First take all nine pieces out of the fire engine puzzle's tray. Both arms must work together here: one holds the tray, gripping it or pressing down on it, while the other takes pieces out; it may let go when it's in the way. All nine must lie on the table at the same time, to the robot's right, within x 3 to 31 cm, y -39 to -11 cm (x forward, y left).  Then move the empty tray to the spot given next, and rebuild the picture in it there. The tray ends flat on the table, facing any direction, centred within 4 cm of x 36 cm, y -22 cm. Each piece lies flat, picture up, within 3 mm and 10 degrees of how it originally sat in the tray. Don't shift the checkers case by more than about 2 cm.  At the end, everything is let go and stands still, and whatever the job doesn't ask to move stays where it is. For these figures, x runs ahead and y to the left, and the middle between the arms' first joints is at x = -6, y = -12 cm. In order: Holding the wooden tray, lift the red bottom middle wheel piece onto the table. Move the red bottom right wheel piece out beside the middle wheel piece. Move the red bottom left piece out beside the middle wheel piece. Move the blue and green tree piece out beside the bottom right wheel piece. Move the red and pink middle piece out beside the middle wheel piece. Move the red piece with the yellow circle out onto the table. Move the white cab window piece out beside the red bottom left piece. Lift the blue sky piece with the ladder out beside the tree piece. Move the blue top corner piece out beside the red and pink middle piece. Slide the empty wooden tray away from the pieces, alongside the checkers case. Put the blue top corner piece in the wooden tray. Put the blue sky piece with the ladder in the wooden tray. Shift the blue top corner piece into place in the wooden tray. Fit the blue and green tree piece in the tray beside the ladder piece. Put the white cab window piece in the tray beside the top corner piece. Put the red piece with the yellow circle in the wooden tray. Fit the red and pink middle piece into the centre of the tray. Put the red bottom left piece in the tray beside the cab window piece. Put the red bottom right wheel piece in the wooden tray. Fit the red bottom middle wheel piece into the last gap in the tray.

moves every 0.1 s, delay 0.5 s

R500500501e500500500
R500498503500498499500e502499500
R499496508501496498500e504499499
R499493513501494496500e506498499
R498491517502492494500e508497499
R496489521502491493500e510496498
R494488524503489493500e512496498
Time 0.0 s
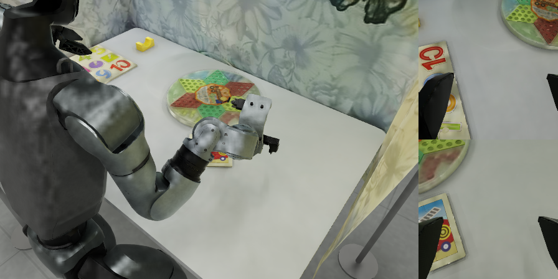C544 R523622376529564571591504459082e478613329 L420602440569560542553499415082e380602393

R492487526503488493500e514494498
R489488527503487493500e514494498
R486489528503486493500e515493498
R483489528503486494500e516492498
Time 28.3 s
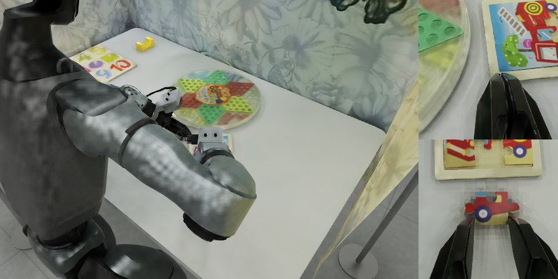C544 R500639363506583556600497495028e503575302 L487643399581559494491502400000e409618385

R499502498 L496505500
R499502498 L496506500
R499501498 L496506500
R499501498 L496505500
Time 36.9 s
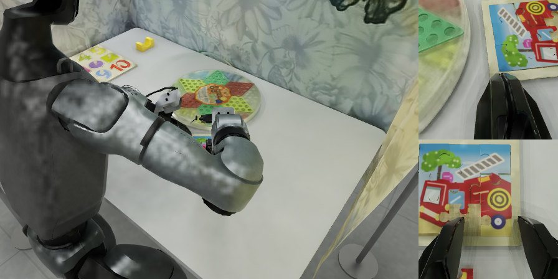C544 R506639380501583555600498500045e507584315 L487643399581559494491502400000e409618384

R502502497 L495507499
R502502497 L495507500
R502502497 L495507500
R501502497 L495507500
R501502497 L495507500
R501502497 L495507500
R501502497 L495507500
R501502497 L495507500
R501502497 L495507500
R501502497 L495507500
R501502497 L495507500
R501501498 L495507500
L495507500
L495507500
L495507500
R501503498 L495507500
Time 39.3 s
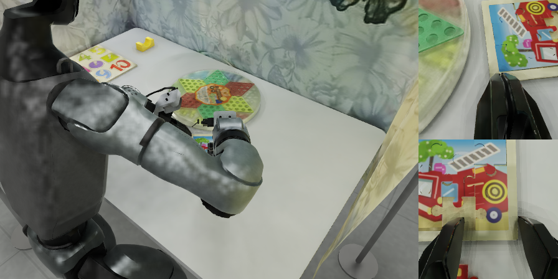C544 R507641379502583555600498499045e507584315 L487643399581559494491502400000e409618384

R490504497 L495507500
R490504498 L495507500
R489504498 L495507500
R488504498499499503500 L495507500
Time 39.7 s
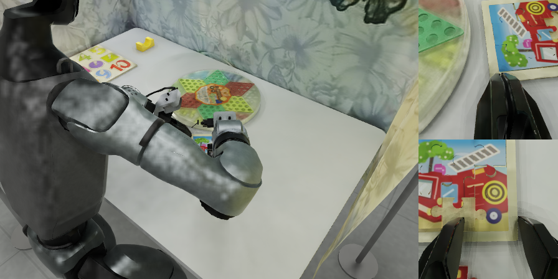C544 R507641379503583556600497499045e507584314 L487643399581559494491502400000e409618384

R487504498499499503500 L495507500
R489505498499499503500 L495507500
R491505498498499504500 L495507500
R492505498498499504500 L495507500
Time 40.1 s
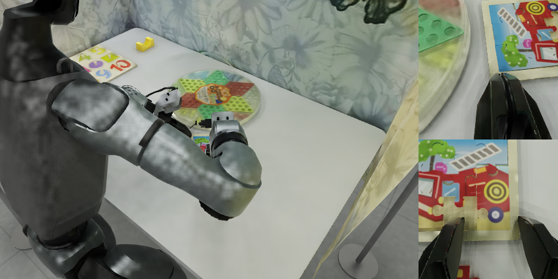C544 R506641379505583556600495499045e506584314 L487643399581559494491502400000e409618384

R492505497498499504500 L495507499
R492505497499500503500 L495507500
R492505498499500503500 L495507500
R492505498498499503500 L495507500
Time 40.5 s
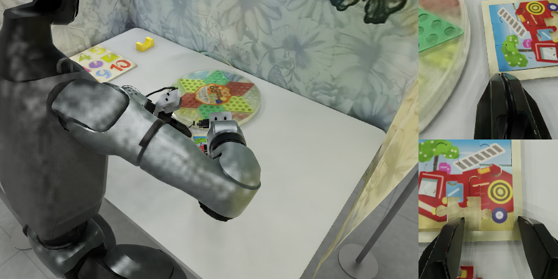C544 R505641379505583556600494499045e506585314 L487643399581559494491502400000e409618384

R492505497498499503500 L495507500
R492505497498499503500 L495507500
R492505497498499503500 L495507500
R492505497498499503500 L495507500
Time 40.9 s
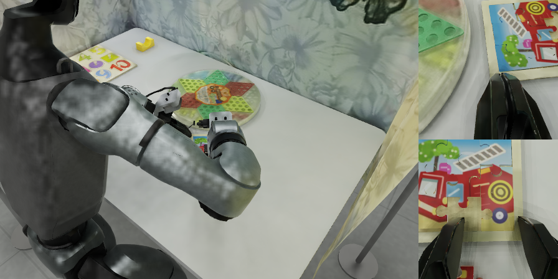C544 R505641379505583556600495499045e506585314 L487643399581558494491502400000e409618384

R492505497498499504500 L495507500
R492505497498499503493 L495507500
R492505497498499503493 L495507500
R491505497498499504500 L495507500
